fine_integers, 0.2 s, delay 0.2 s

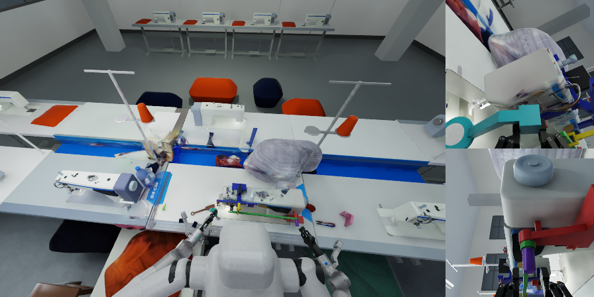R 205 -376 177, 92 40 1, 1 0 -100, 26. L 318 127 153, 79 -61 -6, -21 -35 91, 22. Camera -42 72 1210, 64 0 -77, -1 -100 -1
20506,-37633,17703,-13697,8922,-9122,2643,31763,12663,15268,16748,4214,10092,2178

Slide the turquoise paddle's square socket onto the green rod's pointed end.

20516,-37651,17706,-13689,8926,-9140,2566,30802,6685,17928,14610,6649,6775,1022
